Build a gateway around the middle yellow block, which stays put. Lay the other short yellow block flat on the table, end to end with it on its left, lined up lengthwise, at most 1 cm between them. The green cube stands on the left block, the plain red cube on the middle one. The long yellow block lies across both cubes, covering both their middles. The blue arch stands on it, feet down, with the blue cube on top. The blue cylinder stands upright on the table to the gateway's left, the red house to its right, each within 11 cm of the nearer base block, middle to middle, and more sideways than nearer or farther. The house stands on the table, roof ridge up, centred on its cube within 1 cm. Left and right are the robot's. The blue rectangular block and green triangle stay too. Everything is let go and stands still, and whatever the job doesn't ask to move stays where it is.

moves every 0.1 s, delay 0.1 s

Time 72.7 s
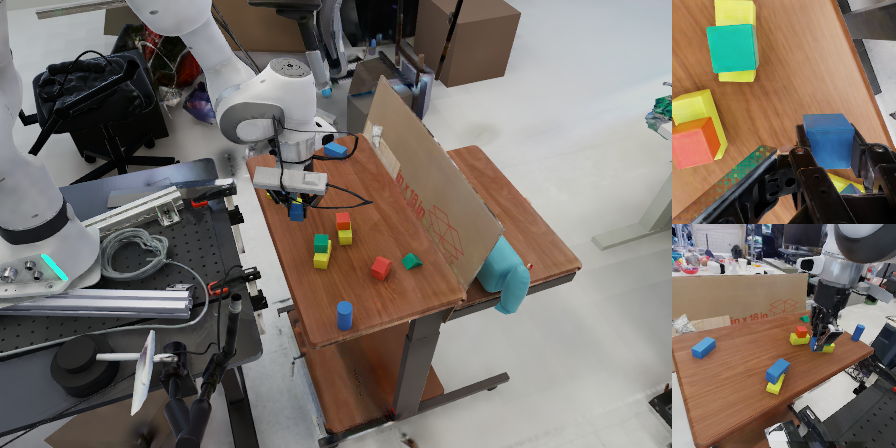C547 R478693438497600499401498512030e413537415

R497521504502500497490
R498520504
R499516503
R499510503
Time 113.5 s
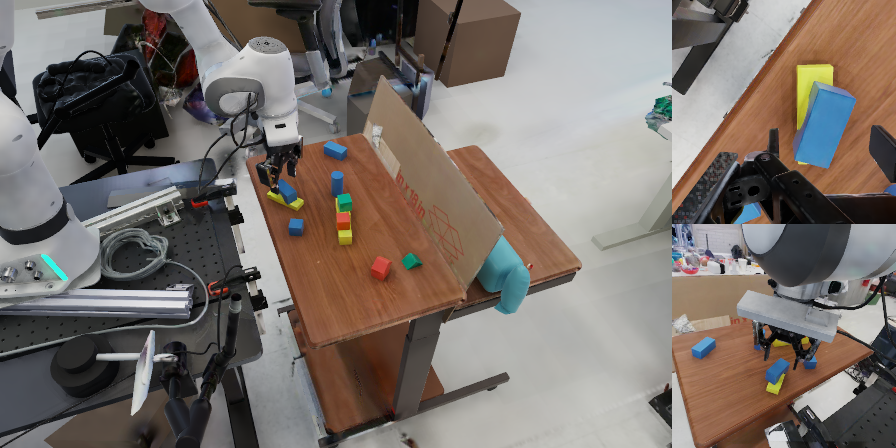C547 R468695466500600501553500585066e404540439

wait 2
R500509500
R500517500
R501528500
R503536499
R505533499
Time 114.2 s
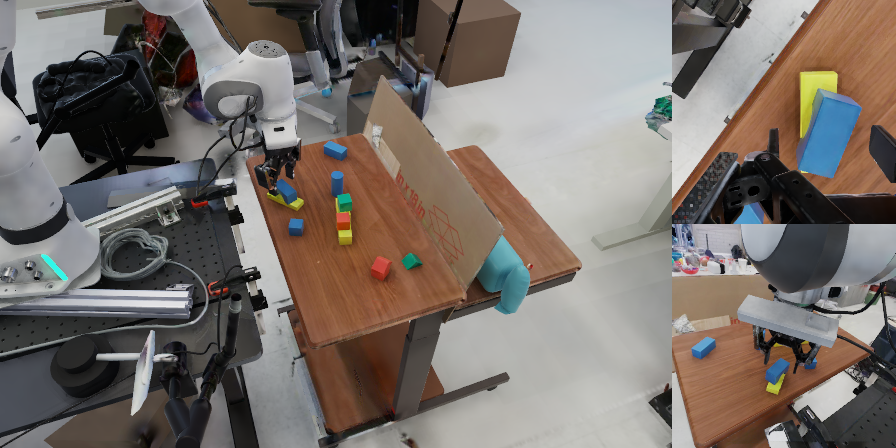C547 R467699465499600501553500585066e406541439

R507531501
R510527504
R511520505
R511515505
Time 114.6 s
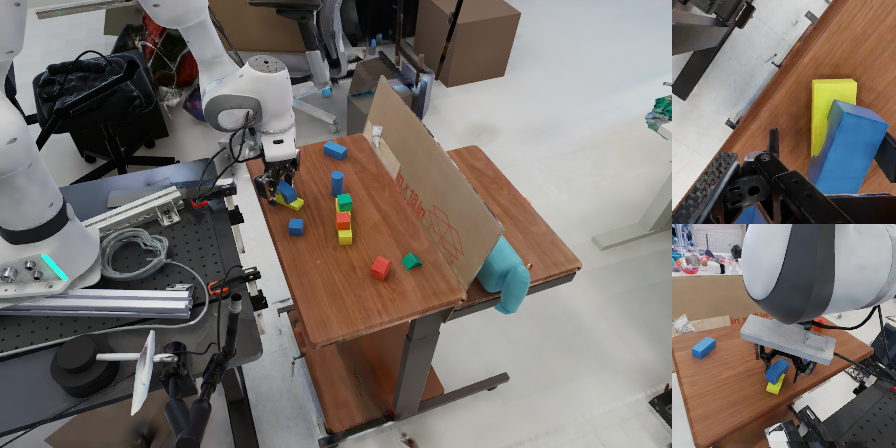C547 R466704465498600501553500585066e409545441

R510511504
R509509504
R508508504499500498460
R507508503499499499460
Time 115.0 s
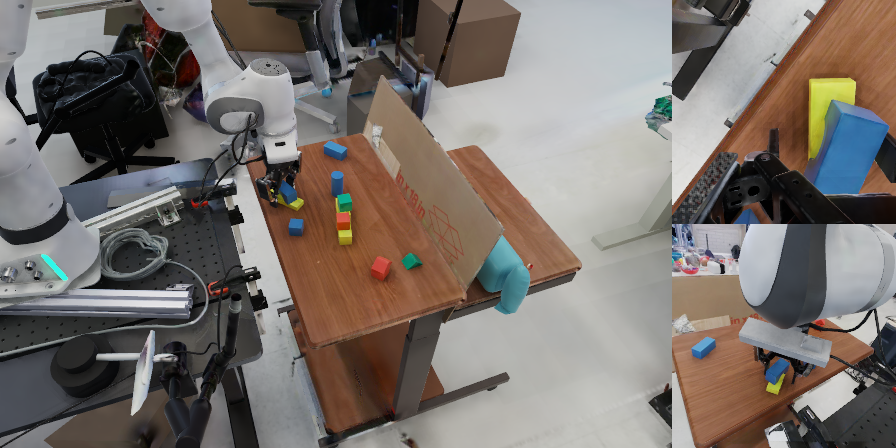C547 R467706465499600501553500585062e410546442

R506508503499500499460
R504506502499500499460
R502503501499500499460
R500501500500500500469
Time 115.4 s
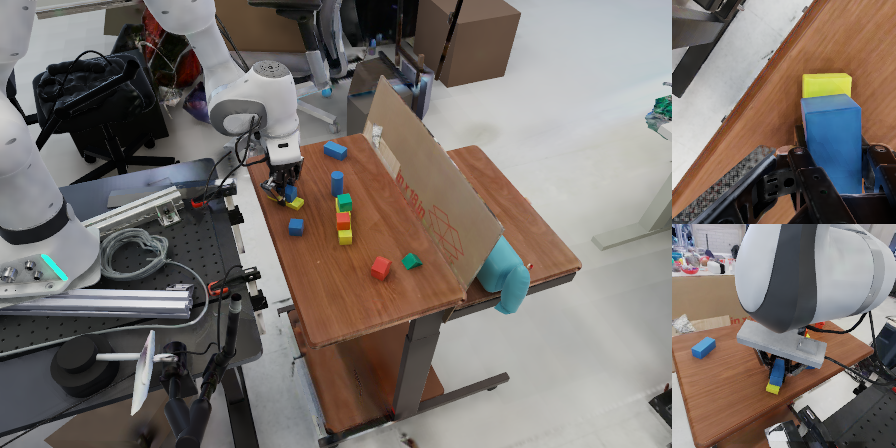C547 R469707466500600500553500585030e411548443

R499501500500500500471
R499501499500500500471
R499501499500500500471
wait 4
R499497499
R499494499
R499485499
R499477499
R499477499
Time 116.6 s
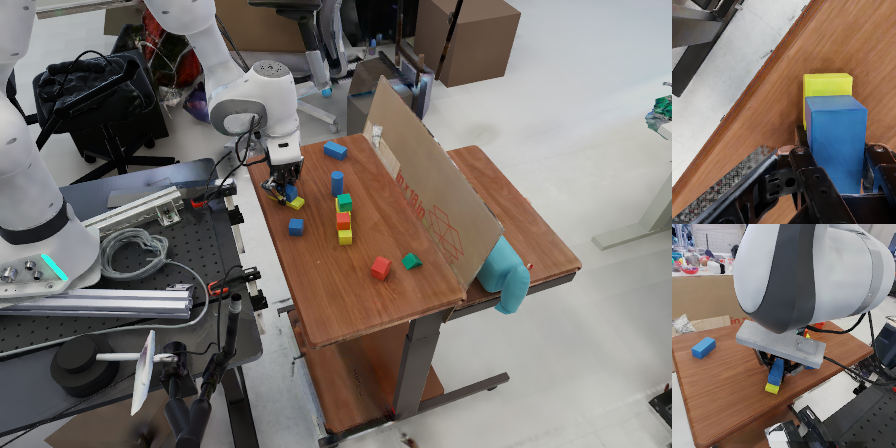C547 R469707466500600500553500585030e411548443

R498478500
R495481499
R493484497
R492485497
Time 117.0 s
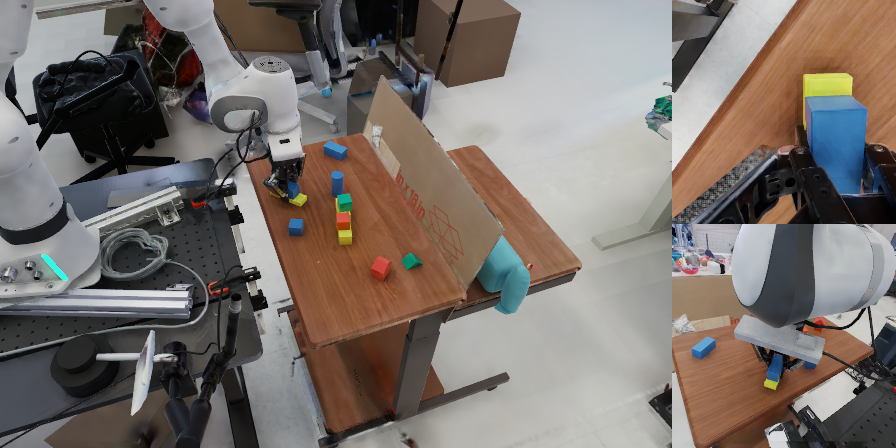C547 R471705467502600500552499585030e410547443

R492485497
R493486498
R495489499
R497493499
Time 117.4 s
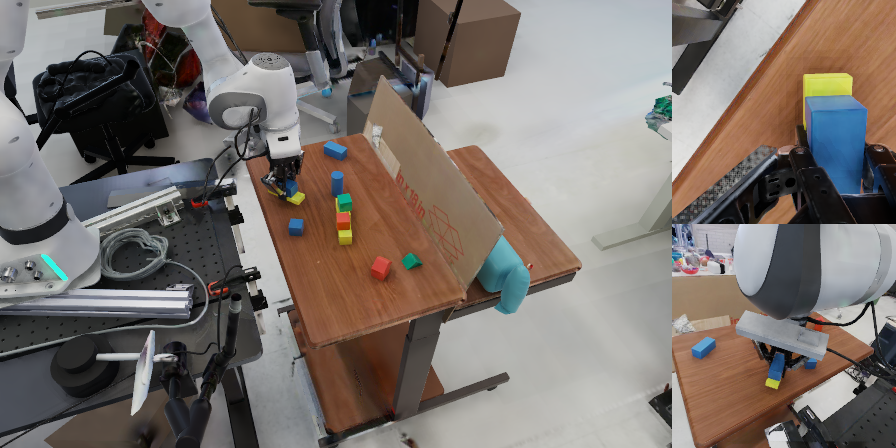C547 R469703466500600501553499585030e409545442

R499498499
hold
R501503500
R502504500
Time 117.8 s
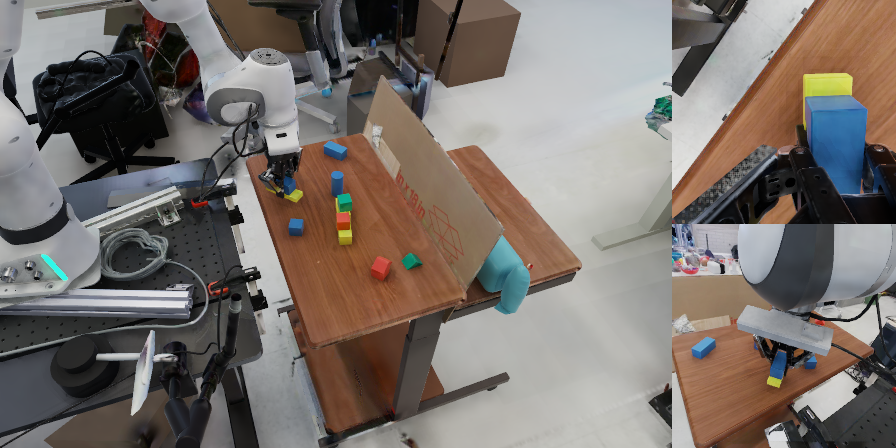C547 R468701466499600501553500585030e407543441

R502503501
R502503501
R502503501
R502503501
R502503501
R503503501
R503502501
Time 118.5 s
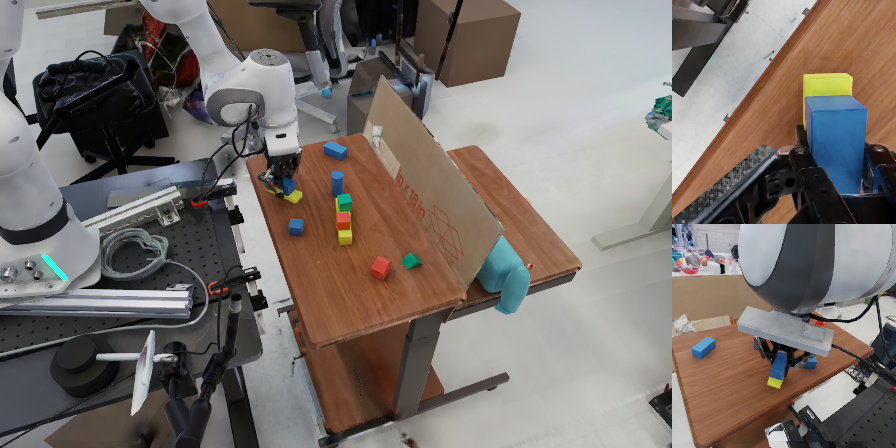C547 R468701465499600500553500585030e408543441

R503501502
R503501502
R502500501
hold
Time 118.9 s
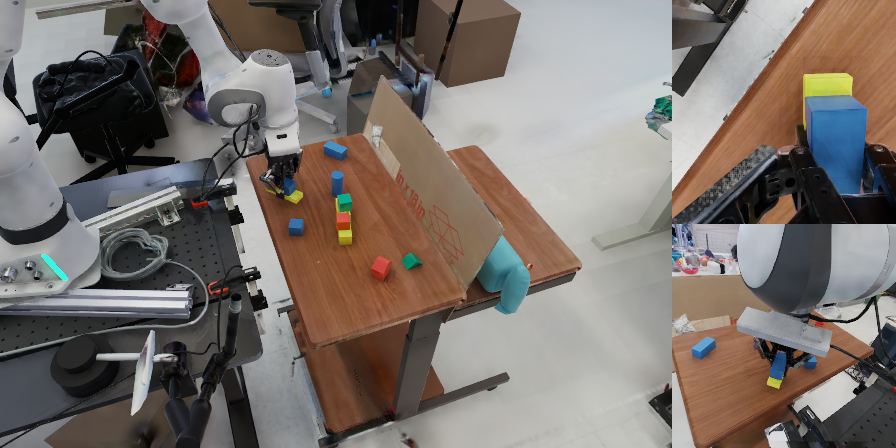C547 R469702466499600500553500585030e408544441

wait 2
R501493500500498499490
R502487499500497499490
R503480498500491500490
R503475497500485500490
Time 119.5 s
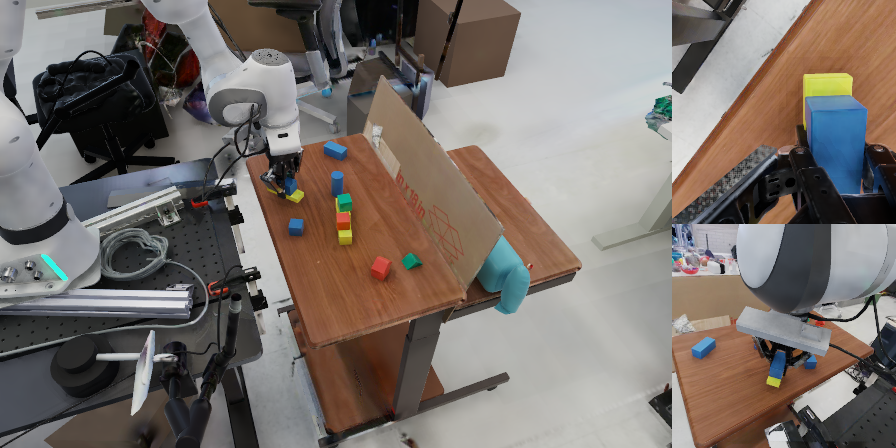C547 R470701466500600500551500586030e407543441

R504471495500479501490
R504469492500475502490
R506471489500473502490
R508473487501472502490
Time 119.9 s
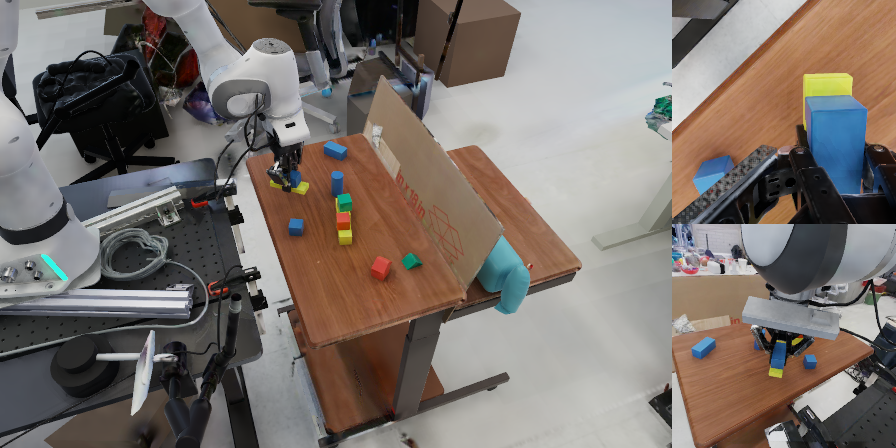C547 R472695466502600499534500594030e406541438

R509477486501471502490
R509480487501471503490
R510483489500470503490
R510484490500470503490
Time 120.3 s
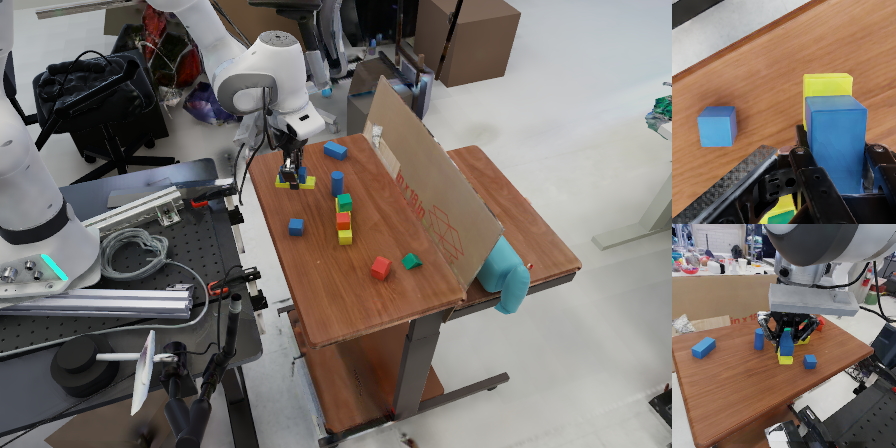C547 R477690461502600499505501600030e407538433

R511486491501470502490
R511487491501470502490
R512489490501470502490
R512489489500470502490
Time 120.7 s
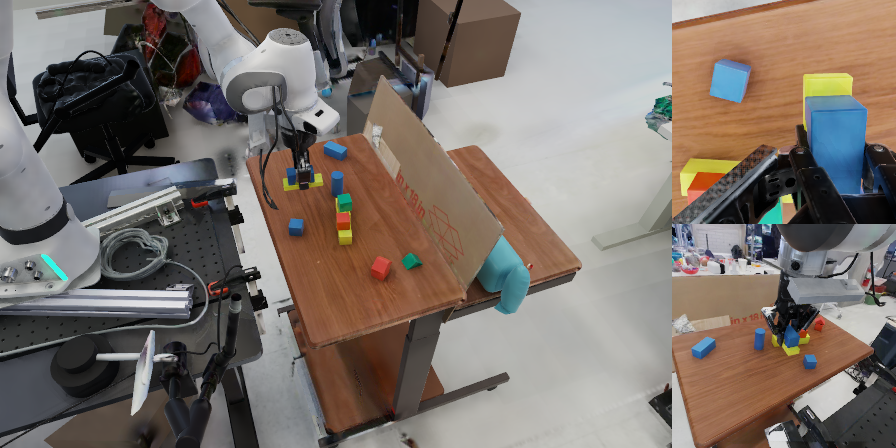C547 R482688459502600499476501597030e408538429

R512490490500470502490
R513491490500470502490
R513493491500471502490
R514494491500471502490
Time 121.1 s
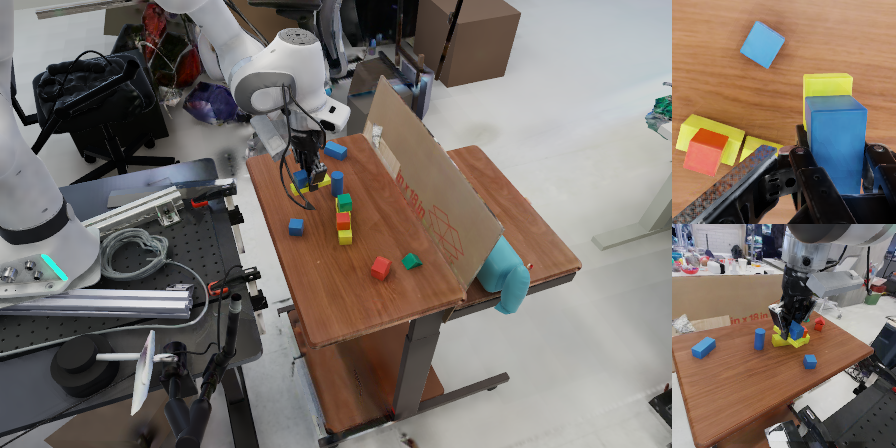C547 R486686456502600499450502587030e410538426

R514496491500470502490
R515497491500470502490
R515498491500470503490
R516499491501470503490
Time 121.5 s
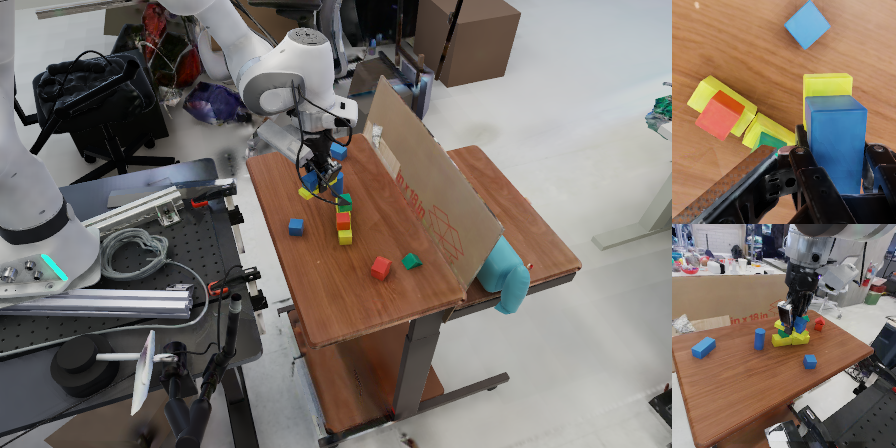C547 R491685453502600499428502570030e412539423

R517499491501470502490
R517500491501470502490
R517500491500470502490
R517500492500470502490
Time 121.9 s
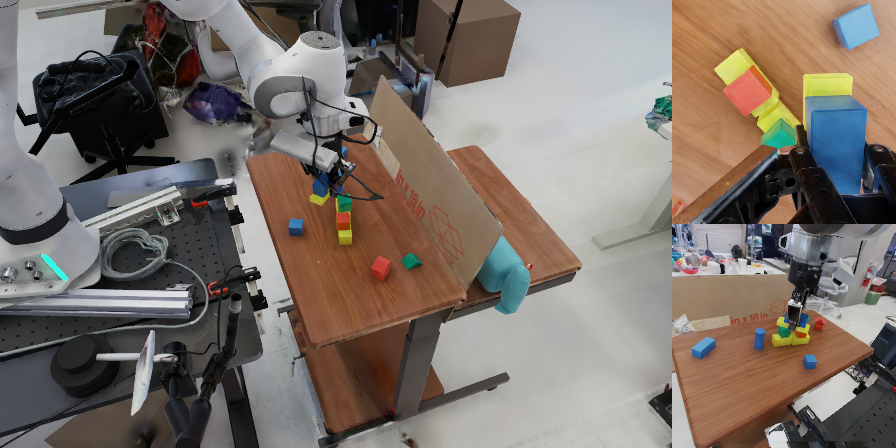C547 R496685449501600499412501547030e415540420

R517500493500470502490
R517500493501470502490
R517502493501474502490
R516504493501479501490
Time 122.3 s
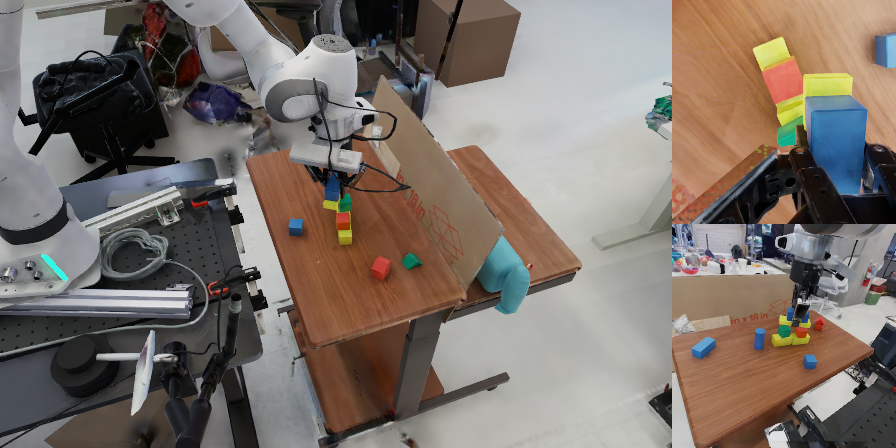C547 R500686447501600499403501525030e418542418

R514505494501484501490
R509504497501489501490
R505505500501492502490
R503505501501494502490
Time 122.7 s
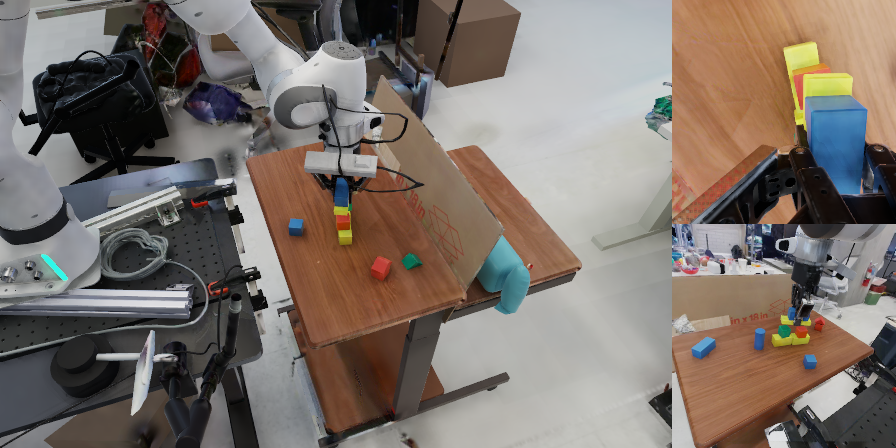C547 R504688444501600499401501511030e421544416

R502507502501496501490
R501507501501496501490
R502508501501497501490
R503506501501497501490
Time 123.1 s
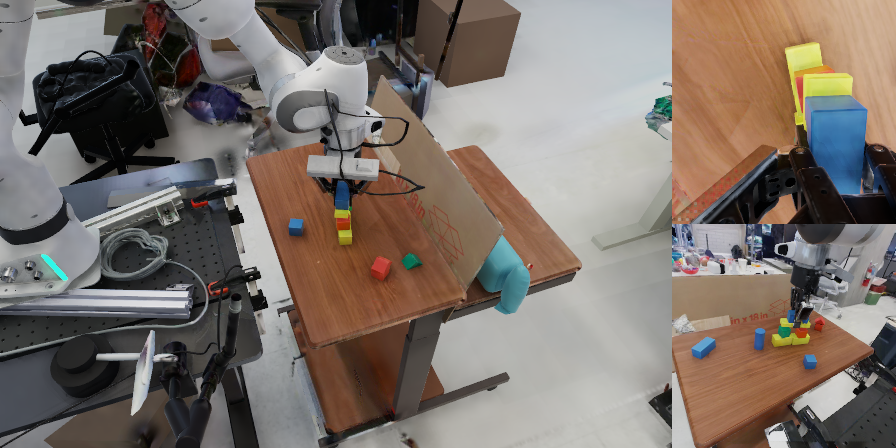C547 R504690444500600499401500510030e422545416

R503503502501497500490
R503501501501497500490
R503499501501497500490
R503498501501497500490
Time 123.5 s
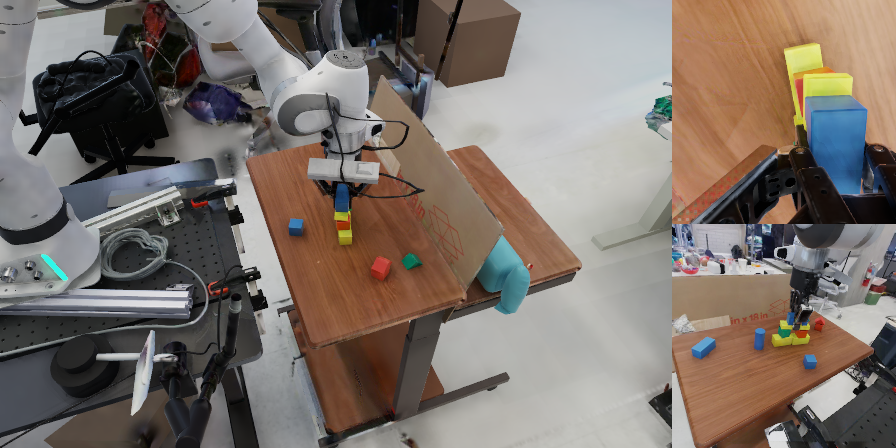C547 R504691444499600499401499510030e423546416

R503498501501497500490
R502499501
hold
hold
